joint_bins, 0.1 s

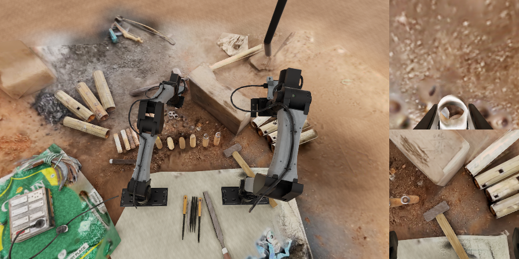R joints -14 76 98 -85 -5 -10, 268 -280 403, 45 -2 -89, -3 -100 0, 98. L joints -14 149 121 -48 1 3, 533 99 57, 23 -7 -97, -29 -96 0, 25. Camera -158 -1 1064, 46 0 -89, -2 -100 0

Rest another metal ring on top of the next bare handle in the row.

128 128 128 128 128 128 255 121 109 109 128 128 128 46
